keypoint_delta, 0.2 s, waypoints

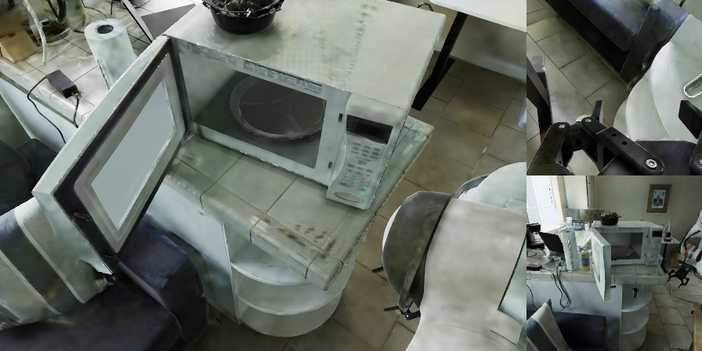R 275 869 337, -73 68 2, -16 -20 97, 85. Camera 1073, 0 79 62, 100 0 0

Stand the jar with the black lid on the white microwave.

R495573522449462546508460547
